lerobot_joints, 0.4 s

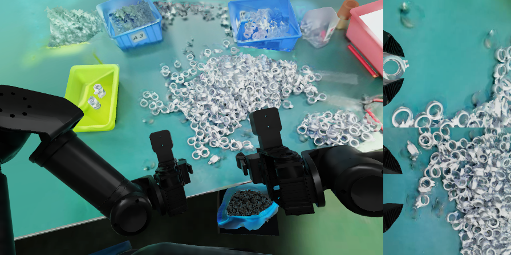R joints -103 -57 118 -146 -133 4 -68, 343 -106 118, 48 12 -87, 25 -97 0, 41. L joints -101 25 -145 -142 135 -58 73, 343 115 19, 48 13 -87, 27 -96 0, 30. Camera 150 0 698, 43 9 -90, 4 -100 -8
{"right_j1.pos": -102.6, "right_j2.pos": -56.5, "right_j3.pos": 117.6, "right_j4.pos": -146.4, "right_j5.pos": -132.5, "right_j6.pos": 4.5, "right_j7.pos": -68.4, "right_grip.pos": 43, "left_j1.pos": -100.7, "left_j2.pos": 24.8, "left_j3.pos": -144.7, "left_j4.pos": -141.7, "left_j5.pos": 135.2, "left_j6.pos": -58.3, "left_j7.pos": 73.1, "left_grip.pos": 31}

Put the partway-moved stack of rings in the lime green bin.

{"right_j1.pos": -102.6, "right_j2.pos": -56.5, "right_j3.pos": 117.6, "right_j4.pos": -146.4, "right_j5.pos": -132.5, "right_j6.pos": 4.5, "right_j7.pos": -68.4, "right_grip.pos": 44, "left_j1.pos": -114.0, "left_j2.pos": 34.5, "left_j3.pos": -143.3, "left_j4.pos": -148.9, "left_j5.pos": 140.6, "left_j6.pos": -45.8, "left_j7.pos": 70.9, "left_grip.pos": 0}
